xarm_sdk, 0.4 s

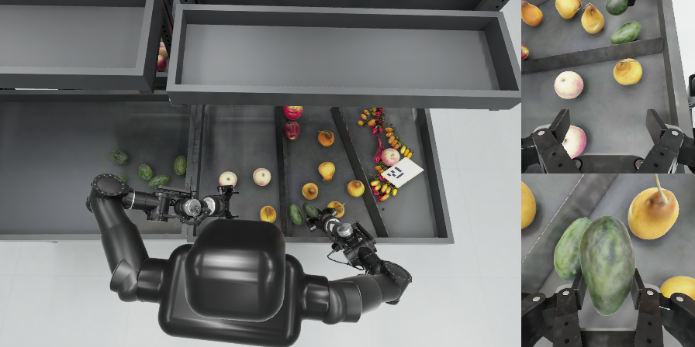R 309 -268 95, 40 32 -86, 65 -76 1, 48. L 285 56 235, 27 -53 -80, -96 -11 -26, 87. Camera 44 -46 1406, 31 2 -95, 11 -99 2
right.set_servo_cartesian([308.9, -268.1, 95.4, 179.1, -31.0, 40.7])
right.set_gripper_position(465)
left.set_servo_cartesian([285.4, 55.7, 235.3, -162.3, -32.4, -93.4])
left.set_gripper_position(842)

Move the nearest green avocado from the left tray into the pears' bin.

right.set_servo_cartesian([307.9, -285.8, 42.4, 180.3, -30.3, 36.3])
right.set_gripper_position(37)
left.set_servo_cartesian([285.2, 55.0, 235.8, -162.4, -32.5, -93.4])
left.set_gripper_position(846)
